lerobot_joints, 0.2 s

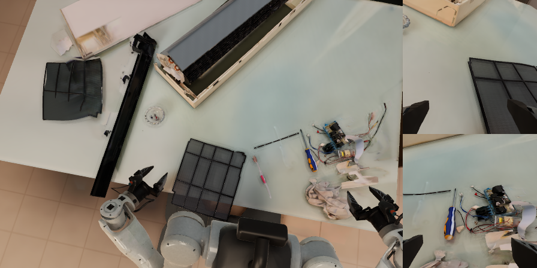R joints -145 -61 168 -131 36 44 64, 249 -395 227, 74 32 -59, 40 -92 0, 80. L joints 129 -87 -154 -120 -12 35 -83, 203 366 96, 78 -43 -46, -30 -90 33, 71. Camera 87 158 1306, 25 5 -97, 18 -98 0
{"right_j1.pos": -145.4, "right_j2.pos": -61.4, "right_j3.pos": 168.4, "right_j4.pos": -131.2, "right_j5.pos": 35.7, "right_j6.pos": 44.0, "right_j7.pos": 63.6, "right_grip.pos": 100, "left_j1.pos": 129.3, "left_j2.pos": -86.9, "left_j3.pos": -154.0, "left_j4.pos": -119.9, "left_j5.pos": -11.7, "left_j6.pos": 34.8, "left_j7.pos": -82.9, "left_grip.pos": 89}

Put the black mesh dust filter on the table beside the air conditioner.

{"right_j1.pos": -145.4, "right_j2.pos": -61.4, "right_j3.pos": 168.4, "right_j4.pos": -131.2, "right_j5.pos": 35.7, "right_j6.pos": 44.0, "right_j7.pos": 63.6, "right_grip.pos": 100, "left_j1.pos": 133.9, "left_j2.pos": -94.7, "left_j3.pos": -155.4, "left_j4.pos": -116.7, "left_j5.pos": -17.5, "left_j6.pos": 38.9, "left_j7.pos": -87.8, "left_grip.pos": 80}
